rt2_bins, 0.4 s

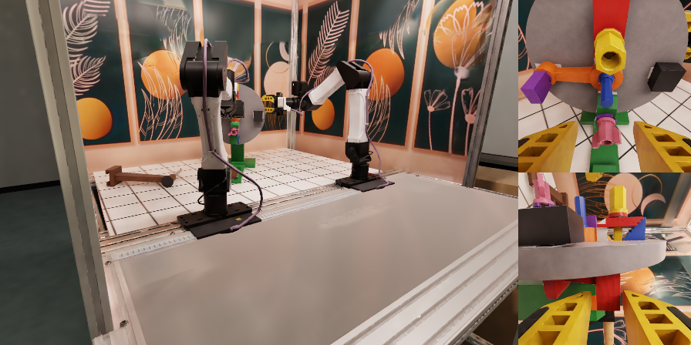R 404 -121 288, 34 94 -1, 2 1 100, 26. L 331 72 262, 79 -55 -26, -56 -83 2, 47. Camera -667 608 328, 80 -54 -26, -55 -83 0

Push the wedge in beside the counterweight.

0 126 122 128 128 128 129 158 128 128 128 128 128 128 124
